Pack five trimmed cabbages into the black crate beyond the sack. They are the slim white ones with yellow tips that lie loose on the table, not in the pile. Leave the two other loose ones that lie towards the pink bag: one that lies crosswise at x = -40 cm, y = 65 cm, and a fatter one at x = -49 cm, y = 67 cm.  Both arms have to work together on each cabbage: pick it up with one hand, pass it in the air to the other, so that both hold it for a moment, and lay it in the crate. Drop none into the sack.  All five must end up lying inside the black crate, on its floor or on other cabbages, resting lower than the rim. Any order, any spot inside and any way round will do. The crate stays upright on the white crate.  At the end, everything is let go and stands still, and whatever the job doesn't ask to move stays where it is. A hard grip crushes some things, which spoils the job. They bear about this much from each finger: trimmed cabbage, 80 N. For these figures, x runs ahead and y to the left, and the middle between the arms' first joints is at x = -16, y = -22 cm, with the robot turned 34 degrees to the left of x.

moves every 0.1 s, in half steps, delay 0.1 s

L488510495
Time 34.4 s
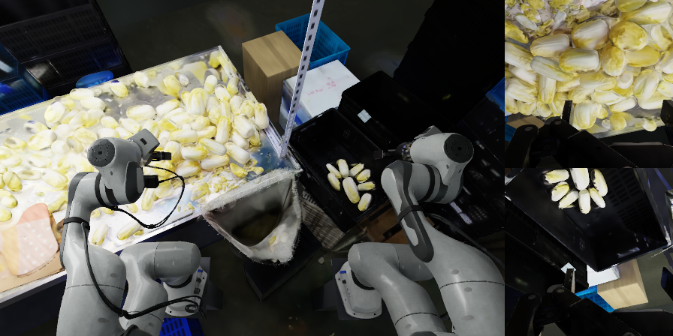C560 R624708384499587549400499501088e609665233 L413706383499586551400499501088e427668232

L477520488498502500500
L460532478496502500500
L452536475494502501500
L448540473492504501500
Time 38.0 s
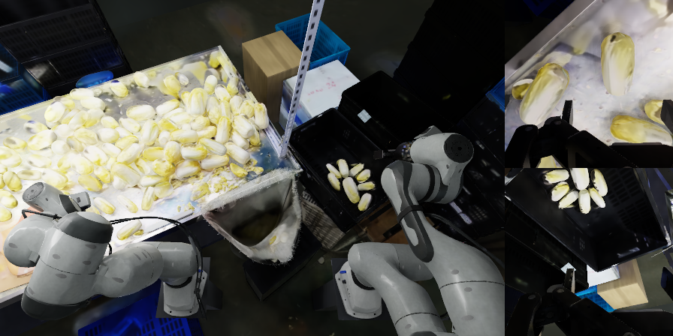C560 R624708384499587549400499501088e609665233 L330773340500600501403500524088e407643278

L481514492
L484510496
L488508495
L488510495
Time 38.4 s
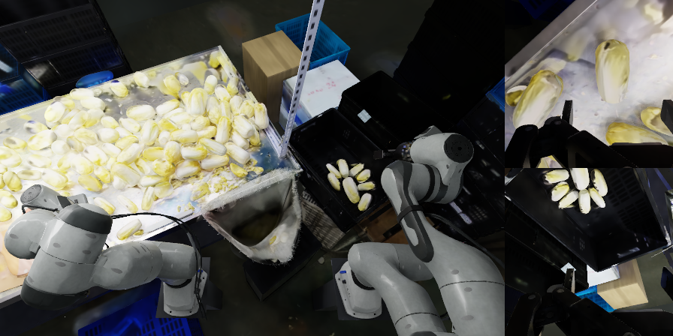C560 R624708384499587549400499501088e609665233 L327776338500600501403500524088e406642283

L488510497498502502500
L486510497
L492504499
L496502498e494502495
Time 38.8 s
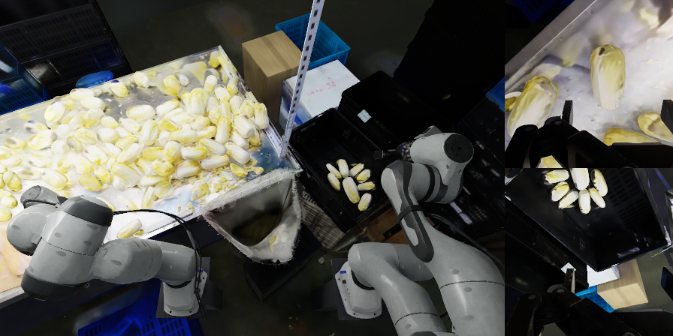C560 R624708384499587549400499501088e609665233 L326777338500600500403500524088e405642286

hold
hold
hold
hold
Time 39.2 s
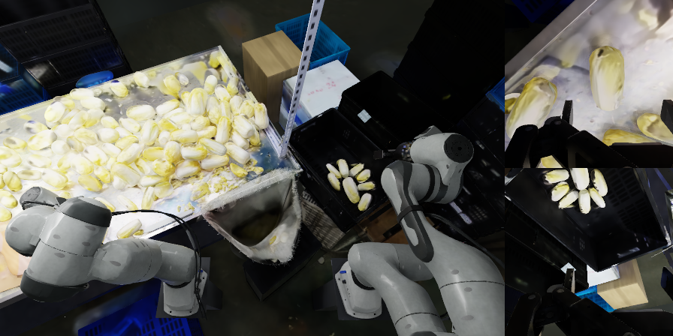C560 R624708384499587549400499501088e609665233 L325777337500600500403500525088e405642285

hold
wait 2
L497512492500498500487
L495528485500494500487
L496544480502492500489
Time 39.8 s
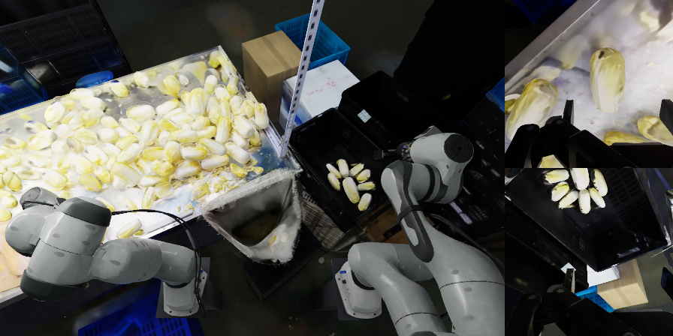C560 R624708384499587549400499501088e609665233 L325780336500600500402500522077e404642287

L497532488
L496538483502494500500
L494546483500492500500
L499556490
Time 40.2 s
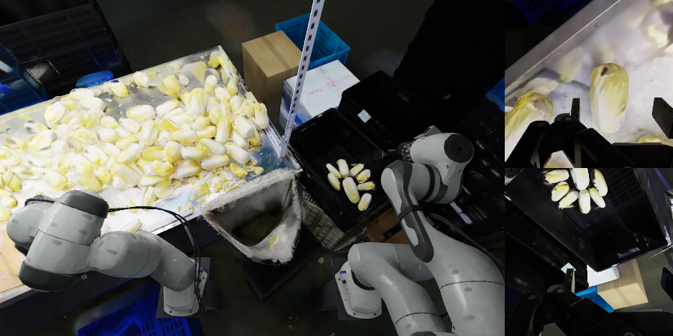C560 R624708384499587549400499501088e609665233 L325788332500600500401500517075e399644289

L496544496502498500500
L492520495
L498516502
L500518502
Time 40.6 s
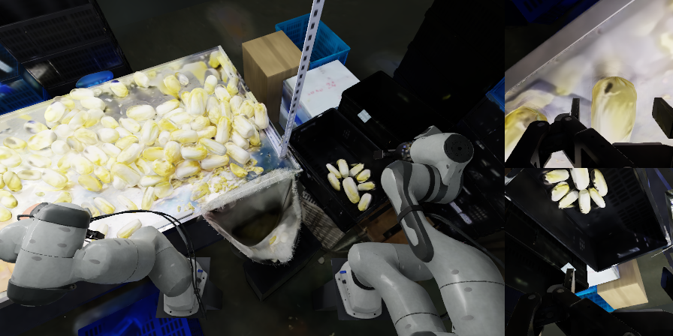C560 R624708384499587549400499501088e609665233 L324794331500600500401500516075e391648284

L500524504
L498520502
L498516500
L500514502
